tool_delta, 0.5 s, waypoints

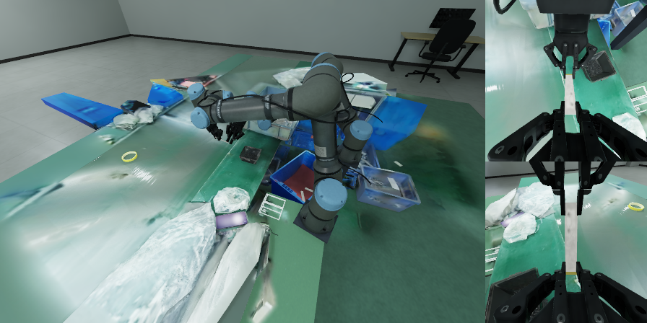R -84 682 886, -47 71 -53, -75 0 66, 24. L -143 605 820, 20 95 22, 74 0 -67, 24. Camera 803, 0 70 72, 100 0 0

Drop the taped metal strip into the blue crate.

R515500443500500500563 L465475460504490509476
